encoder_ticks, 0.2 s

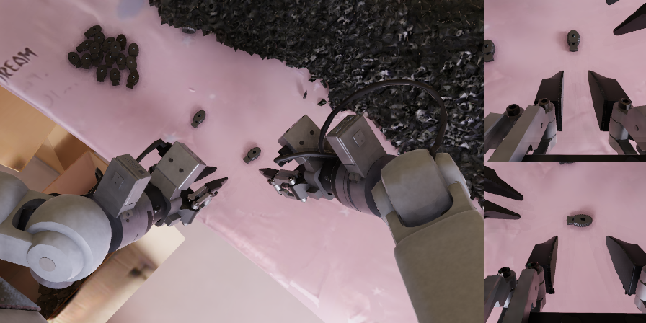R joints 1 47 -61 82 44 -14 -38, 503 -16 46, 11 70 -71, 99 -15 0, 46. L joints 42 -55 40 -115 -59 17 -65, 438 41 38, 79 -13 -60, -17 -99 0, 24. Camera 88 -255 973, 37 27 -89, 58 -81 0
2064,2585,1356,2976,2545,1894,1620,46,2531,1427,2508,734,1372,2236,1312,24

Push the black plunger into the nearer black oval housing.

2066,2585,1359,2979,2547,1894,1620,46,2531,1427,2508,734,1372,2236,1312,24
